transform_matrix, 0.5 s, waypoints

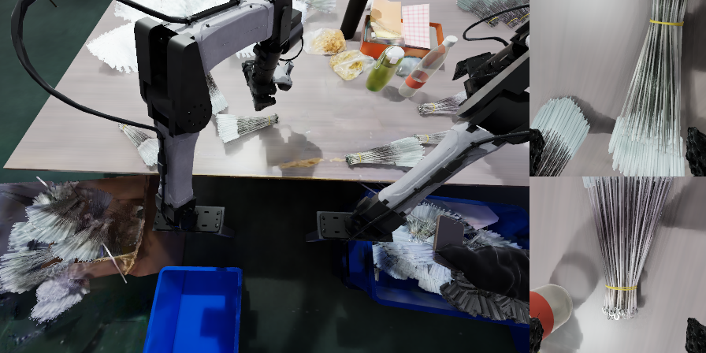R 423 -594 120, 34 -24 -91, -94 -18 -30, 89. L 377 63 128, 18 28 -94, -90 -33 -27, 90. Camera -73 -1 560, 37 4 -93, 5 -100 -2
right matrix: 0.088 -0.937 0.339 0.423 -0.953 -0.178 -0.245 -0.594 0.289 -0.302 -0.908 0.120; gripper: 0.089
left matrix: 0.386 -0.904 0.181 0.377 -0.901 -0.328 0.282 0.063 -0.196 -0.272 -0.942 0.128; gripper: 0.090

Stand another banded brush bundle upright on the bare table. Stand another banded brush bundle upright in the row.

right matrix: 0.111 -0.925 0.362 0.430 -0.939 -0.218 -0.268 -0.600 0.327 -0.310 -0.893 0.115; gripper: 0.090
left matrix: 0.423 -0.890 0.169 0.376 -0.895 -0.382 0.229 0.046 -0.139 -0.248 -0.959 0.114; gripper: 0.089
